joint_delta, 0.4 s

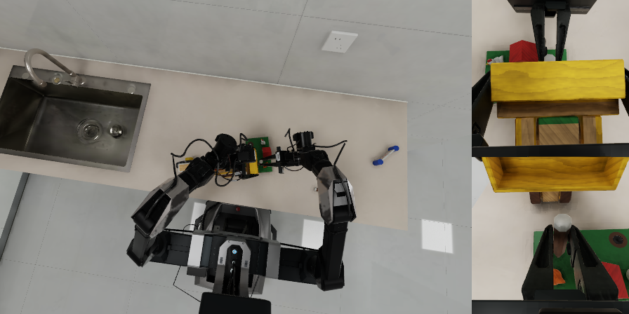R joints 16 145 -95 28 68 -76, 390 -69 103, -16 93 -34, 98 17 1, 13. L joints -34 127 -84 0 -33 29, 375 -24 164, 17 -79 -59, -98 -22 0, 95. Camera 239 20 950, 18 3 -98, 13 -99 -1

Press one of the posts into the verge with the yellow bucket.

R532495551386498575487 L500500500500500500459
